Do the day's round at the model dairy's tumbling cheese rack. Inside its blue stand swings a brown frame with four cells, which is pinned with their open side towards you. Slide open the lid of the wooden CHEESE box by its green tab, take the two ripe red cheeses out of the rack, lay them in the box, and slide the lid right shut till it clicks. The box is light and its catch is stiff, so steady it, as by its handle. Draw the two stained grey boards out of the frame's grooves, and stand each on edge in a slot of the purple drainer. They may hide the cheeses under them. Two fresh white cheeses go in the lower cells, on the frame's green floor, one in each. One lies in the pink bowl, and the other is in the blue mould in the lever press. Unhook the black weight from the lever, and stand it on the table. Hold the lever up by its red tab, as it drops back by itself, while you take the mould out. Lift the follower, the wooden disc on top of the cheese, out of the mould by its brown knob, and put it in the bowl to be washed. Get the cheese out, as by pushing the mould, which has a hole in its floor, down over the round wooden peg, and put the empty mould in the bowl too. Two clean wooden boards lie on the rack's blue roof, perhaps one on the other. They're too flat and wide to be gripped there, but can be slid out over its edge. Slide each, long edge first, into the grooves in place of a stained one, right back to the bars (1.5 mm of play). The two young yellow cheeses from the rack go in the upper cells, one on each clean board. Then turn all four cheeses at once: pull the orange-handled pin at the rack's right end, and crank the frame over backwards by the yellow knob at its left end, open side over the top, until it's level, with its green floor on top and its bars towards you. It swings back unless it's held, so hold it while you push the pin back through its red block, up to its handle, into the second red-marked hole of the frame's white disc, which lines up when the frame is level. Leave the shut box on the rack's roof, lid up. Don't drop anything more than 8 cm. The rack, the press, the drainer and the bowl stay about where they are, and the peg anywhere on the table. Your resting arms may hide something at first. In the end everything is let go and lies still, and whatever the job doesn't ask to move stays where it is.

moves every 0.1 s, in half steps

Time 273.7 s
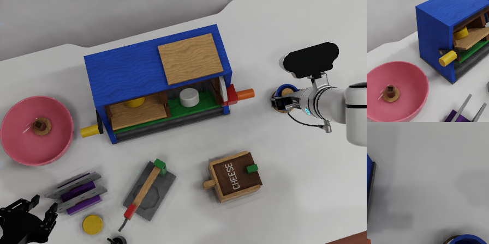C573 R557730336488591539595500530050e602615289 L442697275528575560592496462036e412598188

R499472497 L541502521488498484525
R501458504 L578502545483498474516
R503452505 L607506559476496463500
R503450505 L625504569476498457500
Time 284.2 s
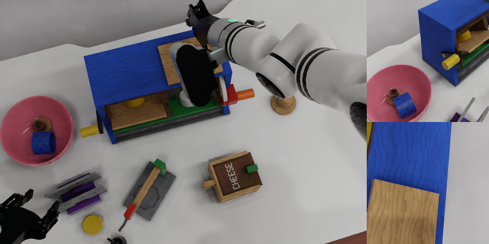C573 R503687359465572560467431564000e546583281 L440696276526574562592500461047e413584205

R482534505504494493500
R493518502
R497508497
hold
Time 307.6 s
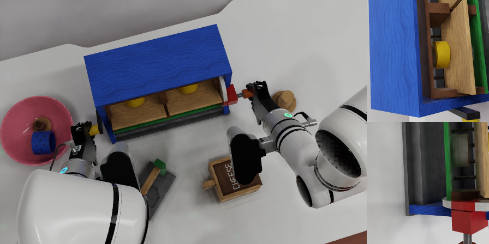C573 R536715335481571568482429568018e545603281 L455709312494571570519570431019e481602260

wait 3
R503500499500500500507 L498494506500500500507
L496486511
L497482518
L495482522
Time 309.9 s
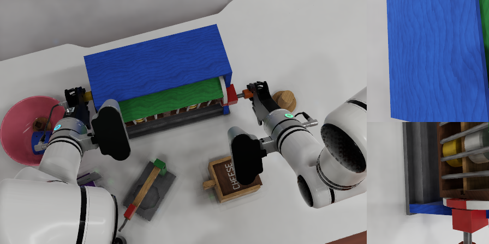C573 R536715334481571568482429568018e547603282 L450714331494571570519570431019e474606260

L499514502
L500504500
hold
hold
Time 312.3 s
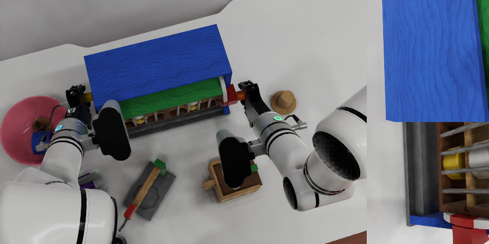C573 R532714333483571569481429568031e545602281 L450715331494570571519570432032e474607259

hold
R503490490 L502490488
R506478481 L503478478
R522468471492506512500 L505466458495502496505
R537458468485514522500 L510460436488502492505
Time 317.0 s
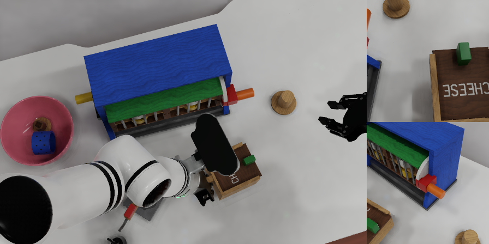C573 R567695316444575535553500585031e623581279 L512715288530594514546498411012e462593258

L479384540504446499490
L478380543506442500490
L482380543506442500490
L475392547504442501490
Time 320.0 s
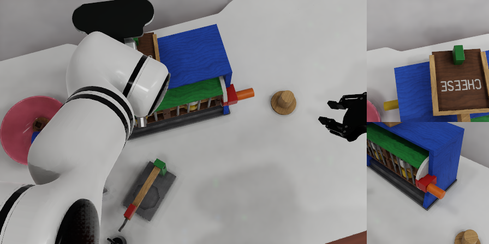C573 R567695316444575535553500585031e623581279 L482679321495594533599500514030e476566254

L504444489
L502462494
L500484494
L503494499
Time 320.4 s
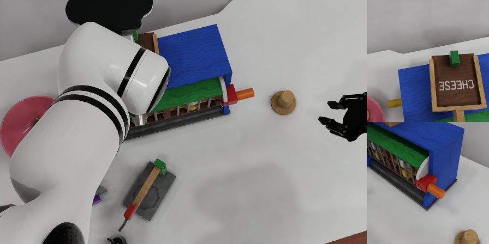C573 R567695316444575535553500585031e623581279 L483671320495594534599500515030e476560250

hold
hold
hold
hold
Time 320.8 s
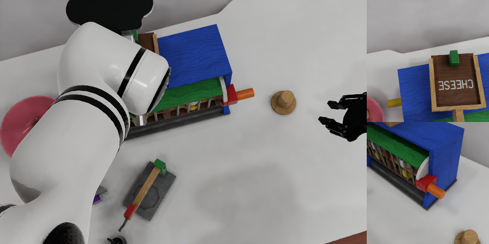C573 R567695316444575535553500585031e623581279 L483671320495594534599500515030e476560250

hold
hold
hold
hold
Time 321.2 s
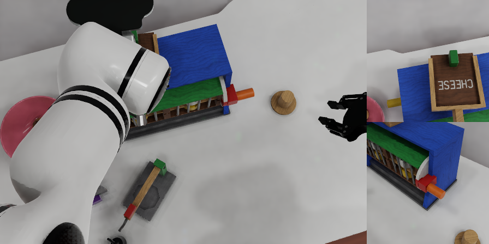C573 R567695316444575535553500585031e623581279 L483671320495594534599500515030e476560250

hold
hold
hold
hold
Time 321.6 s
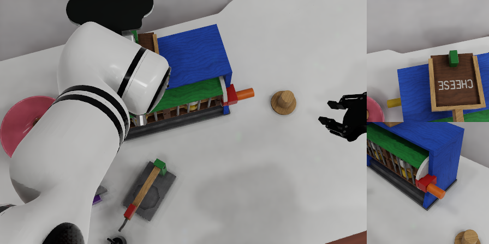C573 R567695316444575535553500585031e623581279 L483671320495594534599500515030e476560250

done
